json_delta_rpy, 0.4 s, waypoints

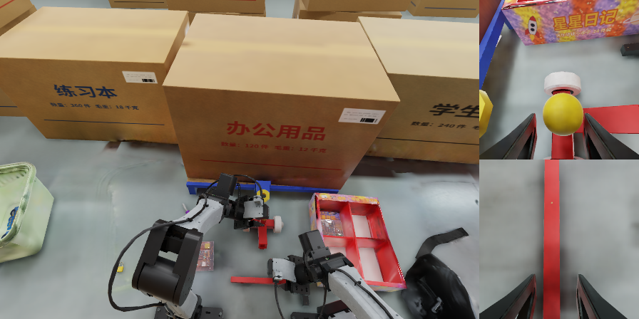R 122 -75 29, 1 52 -86, 100 1 2, 41. L 298 -5 94, 11 -78 -62, -99 -1 -17, 46. Camera -57 55 863, 62 2 -79, 5 -100 1

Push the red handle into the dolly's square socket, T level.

{"right": {"position": {"x": -3.9, "y": -1.5, "z": -13.4}, "rotation": {"roll": -0.5, "pitch": 0.5, "yaw": 0.0}, "grip": 0.41}, "left": {"position": {"x": -0.6, "y": -8.2, "z": -14.4}, "rotation": {"roll": 0.5, "pitch": 1.0, "yaw": 0.0}, "grip": 0.48}}
